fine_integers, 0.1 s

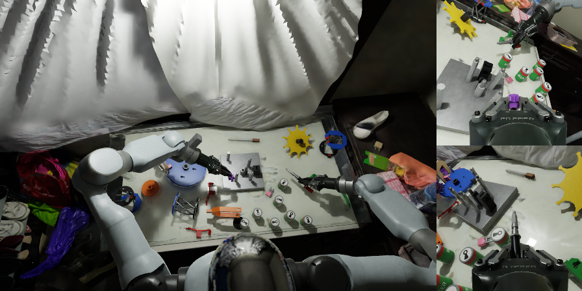R 397 -367 83, 38 64 -67, 58 -73 -36, 17. L 428 -32 159, -26 -78 -57, -88 -4 47, 19. Camera 14 46 1230, 46 -3 -89, -8 -100 0
39691,-36733,8291,-23606,-6326,-7825,1711,42760,-3240,15869,17566,-13234,3639,1851

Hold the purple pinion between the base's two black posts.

40582,-36688,8576,-22832,-7997,-8242,0,43924,-4953,17890,17459,-13701,4693,0
